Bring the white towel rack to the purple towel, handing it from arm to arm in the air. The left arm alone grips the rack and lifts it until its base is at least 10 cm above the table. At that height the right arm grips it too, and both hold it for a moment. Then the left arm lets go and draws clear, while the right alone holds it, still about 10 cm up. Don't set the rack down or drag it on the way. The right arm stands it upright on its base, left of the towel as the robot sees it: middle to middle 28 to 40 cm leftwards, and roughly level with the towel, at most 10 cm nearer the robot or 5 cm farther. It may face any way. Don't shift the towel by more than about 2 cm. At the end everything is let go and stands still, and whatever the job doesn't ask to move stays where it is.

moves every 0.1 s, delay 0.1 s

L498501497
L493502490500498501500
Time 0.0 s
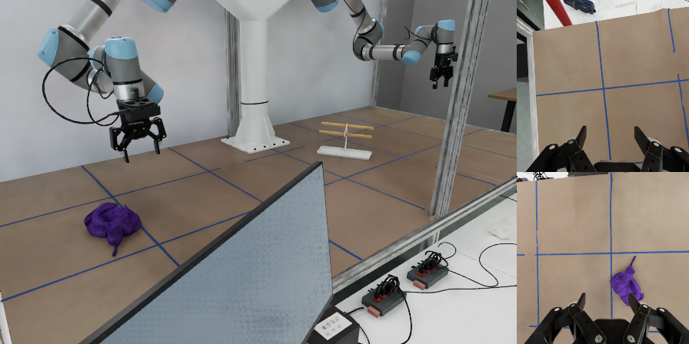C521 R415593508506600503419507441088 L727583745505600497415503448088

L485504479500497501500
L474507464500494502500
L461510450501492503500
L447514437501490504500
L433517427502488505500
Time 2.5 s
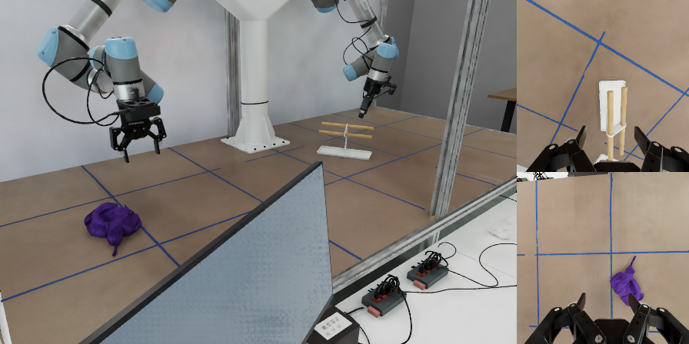C521 R415593508506600503419507441088 L611604684477597510461500408088

L487500499
L493499499
L496499499
L498499499
hold
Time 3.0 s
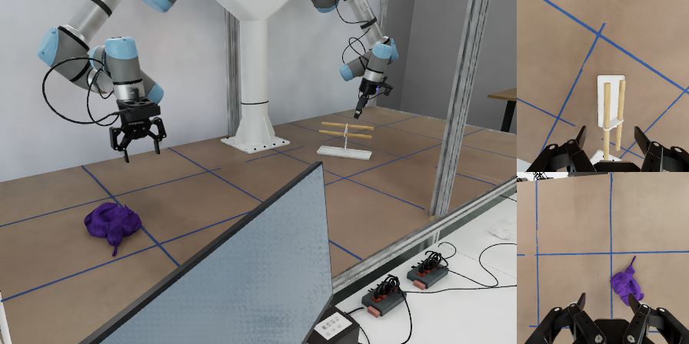C521 R415593508506600503419507441088 L608604683476597510462501407088

hold
hold
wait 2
L500506501500500500465
L501512503500500500465
L501517504500500500465
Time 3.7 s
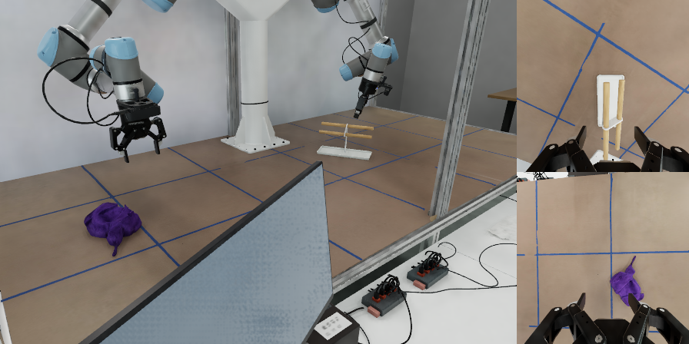C521 R415593508506600503419507441088 L608604683476597510462500408088

L502521505
L502521505500500500477
L502519504500500500492
L501517504500500500483
L500516503500499500483
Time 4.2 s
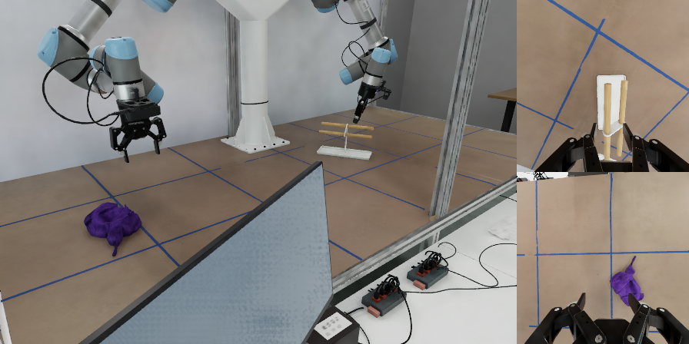C521 R415593508506600503419507441088 L608610684476597510462500408053

L499515503500499500483
L499514503
L499513503500500500493
L499512502
L499511502
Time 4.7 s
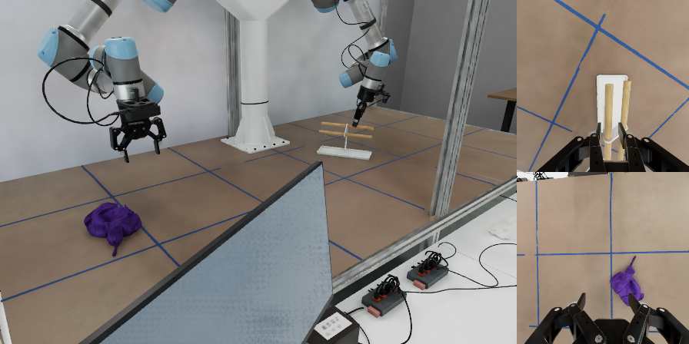C521 R415593508506600503419507441088 L607613685476597509462500407036

L499510502
L500510502
L500509502
L500508502
L500507502
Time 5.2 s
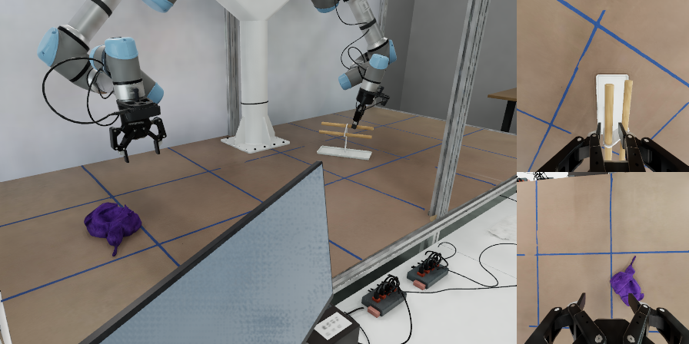C521 R415593508506600503419507441088 L607616685476597509462500408036

L500507502
L500506502
L500506502
L501506502
L501506502
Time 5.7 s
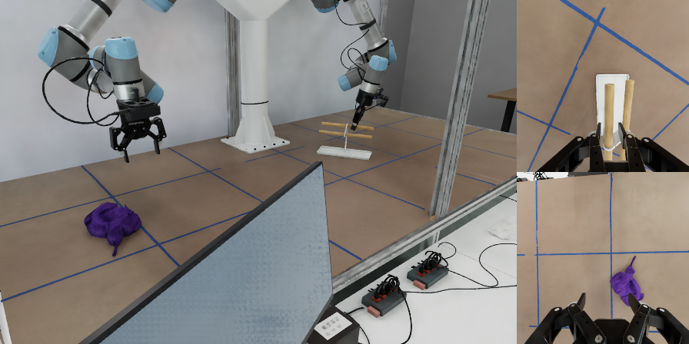C521 R415593508506600503419507441088 L606617685476597509462500408036

L501506502
L501505502
L501502501
L502499501
L502499501501499500465
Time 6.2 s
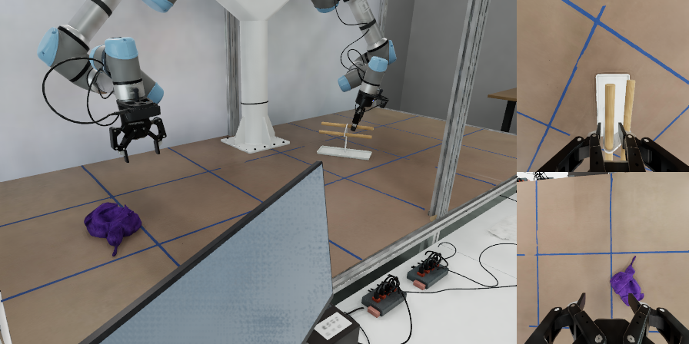C521 R415593508506600503419507441088 L606618685476597509462500408036

L502499501501499500465
L502499500500499500465
L502499500
L501499499500500500476
L501499499500500500485
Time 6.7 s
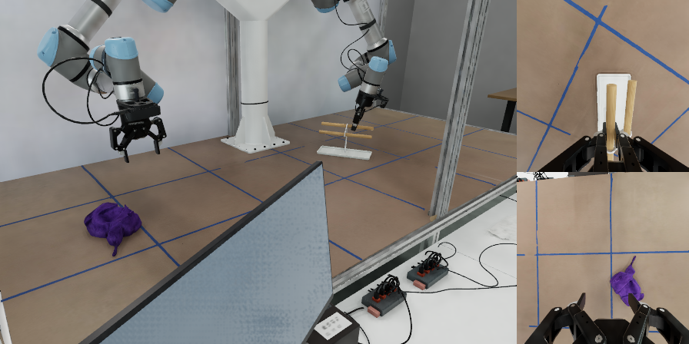C521 R415593508506600503419507441088 L607618685476597510462500407016

L501500500500500500485
L501500500500500500485
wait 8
L500489501
L500478501
L491472494500493500490
L482468487500485500490
L474468480500478500490
L469469476500474500490
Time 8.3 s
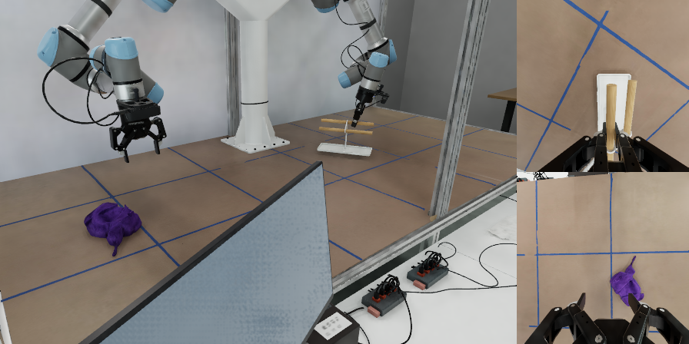C521 R415593508506600503419507441088 L605611684476597508469500405016

L466470474500471500490
L464471473500470500490
L463471472500470500490
L463471472500469500490
L462471472500469500490
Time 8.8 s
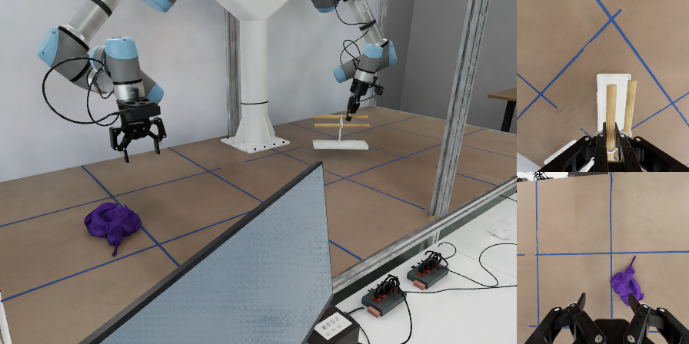C521 R415593508506600503419507441088 L595603676475597501499501400016

L462471472499469501490
L462471472499469501490
L462471472499470501490
L463471472499470500490
L463471472500470500490
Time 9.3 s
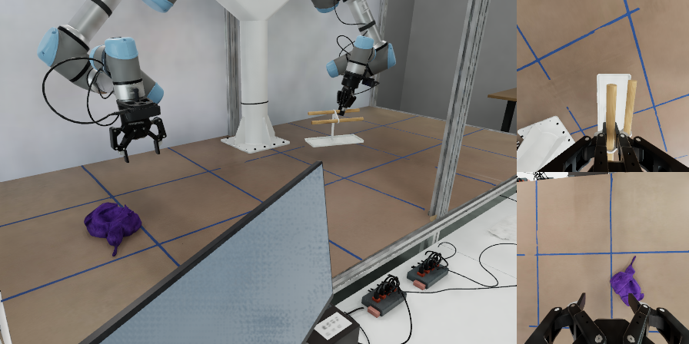C521 R415593508506600503419507441088 L584595667476597492531500405016

L463471473500469500490
L463471473500469500490
L471477480500476500490
L480484486500484500490
L488490492500491500490
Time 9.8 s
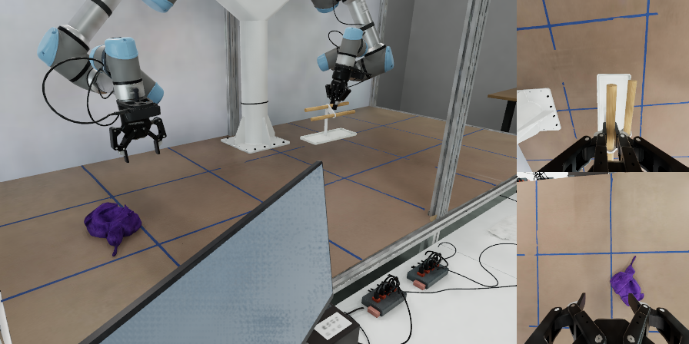C521 R415593508506600503419507441088 L575587660479597486558500418016

L493494496500496500490
L496496498
L497498499
L498498500
hold
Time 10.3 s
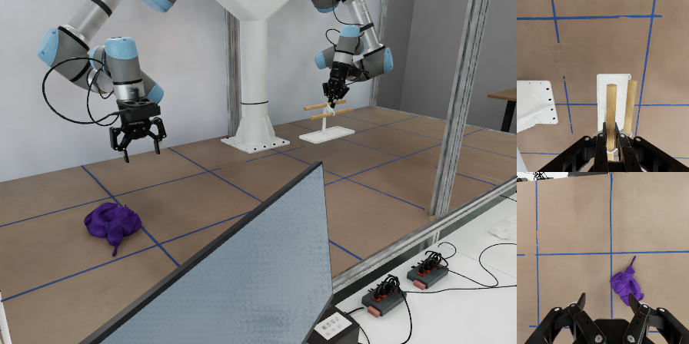C521 R415593508506600503419507441088 L573586659480597485561500420016

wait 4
R501500500
R505500500500501500500
R511499501500502500500
R519499502500504501500
R528498503500506501500
R537498504500508502500
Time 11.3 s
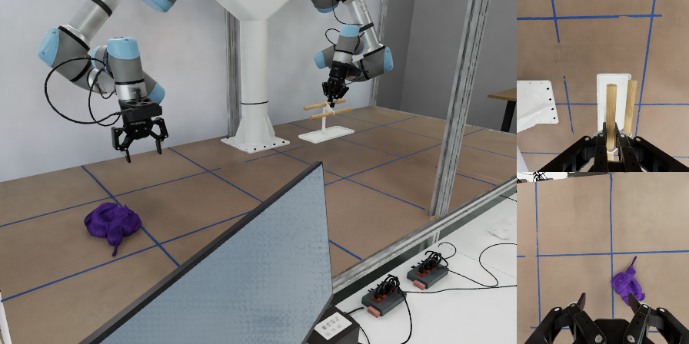C521 R418593509506600503418507443088 L573586659480597485560500420016

R546497506500510502500
R554497508500511502500
R562497512499513502500
R569497515499514502500
R576498520499516502500
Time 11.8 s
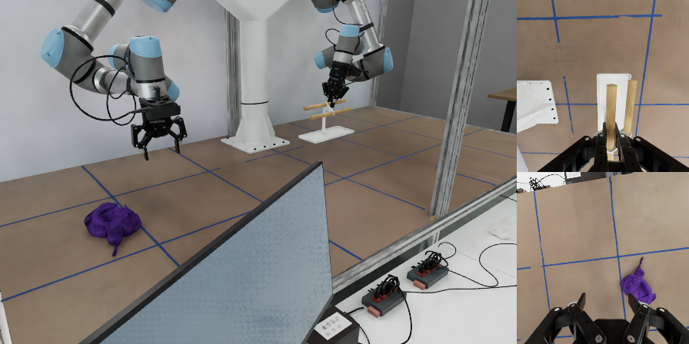C521 R432592511504600503412505453088 L573586659480597485560500420016

R582498524499517501500
R587498529500518501500
R592498535500519501500
R595498541500521500500
R598498548500522500500
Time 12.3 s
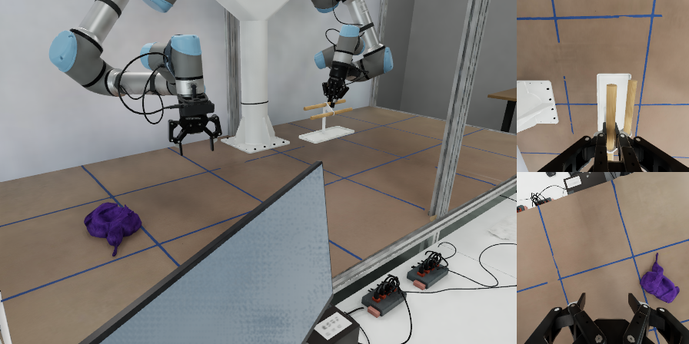C521 R458592519503600501405503470088 L573586659480597485560500420016

R600498554500523499500
R601497561500523499500
R601497567500524499500
R601496574501524498500
R599495580501525498500
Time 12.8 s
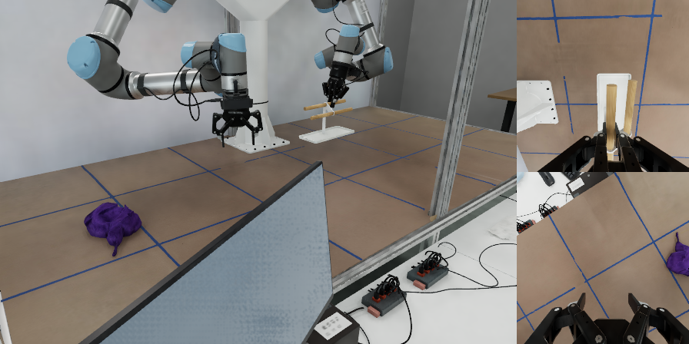C521 R488591536504600501400504494088 L573586659480597485560500420016

R597494586502525497500
R594493591503525497500
R590492596504525496500
R585490599504526496500
R580488602505526496500
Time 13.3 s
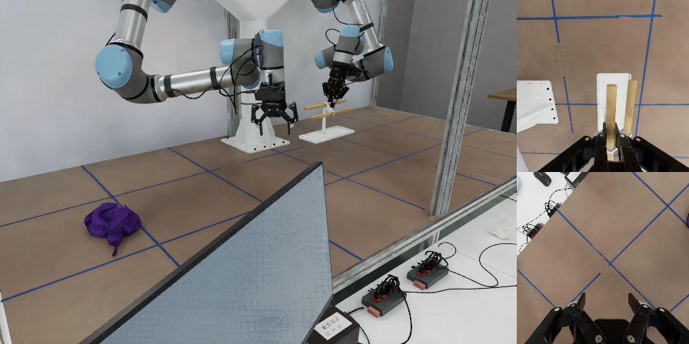C521 R516589562507600502402507520088 L573586659480597485560500420016

R575487604505526496500
R569485605506525496500
R563483605507525496500
R558482604507524497500
R552480602508523497500
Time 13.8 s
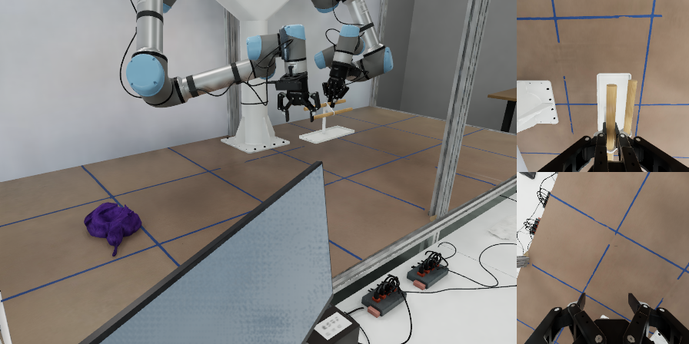C521 R537585593512599505412508546088 L573586659480597485560500420016

R546479599508522497500
R541479595508521497500
R536478590508520498500
R531478584508519498500
R526479578508518498500
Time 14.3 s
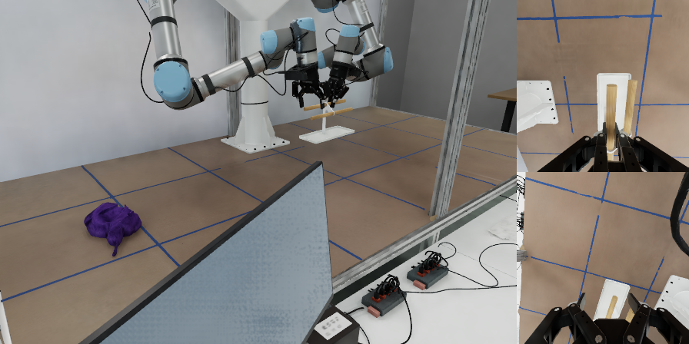C521 R550579622516598510424506565088 L573586659480597485560500420016

R522480571508516499500
R518481563507514499500
R515483555506512499500
R512485546505510499500
R509488536504508499500
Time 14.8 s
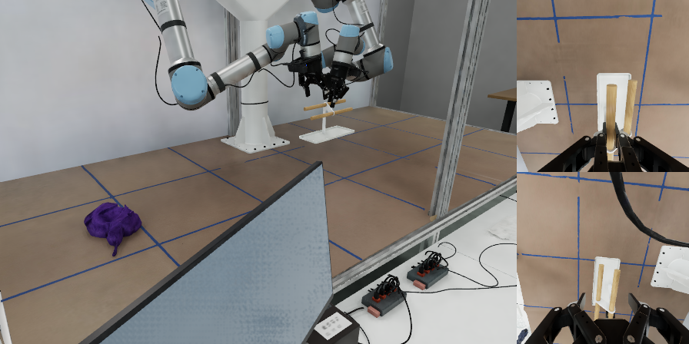C521 R556574641519597514435502576088 L573586659480597485560500420016

R506491526503506500500
R504494517502504500500
R502496510
R501497506
R501498503
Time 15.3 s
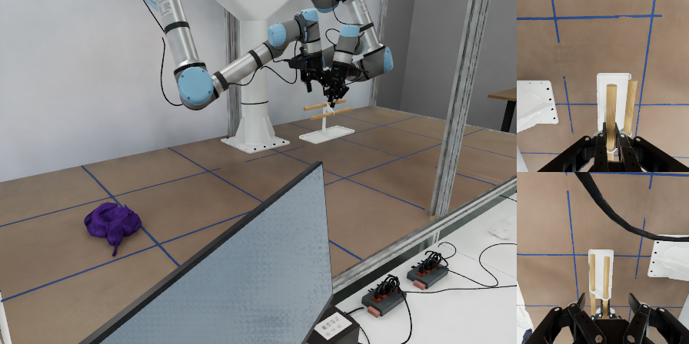C521 R558572647520597516439500579088 L573586659480597485560500420016

R500499502
hold
hold
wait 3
R501506500500500500465
R503512501500500500465
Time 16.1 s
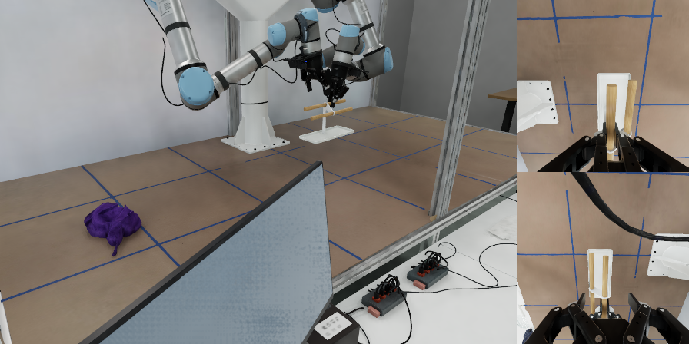C521 R558572647520597516440500580088 L573586659480597485560500420016

R504517502500500500465
R504522501
R504523501500500500478
R504522501500500500492
R503519501
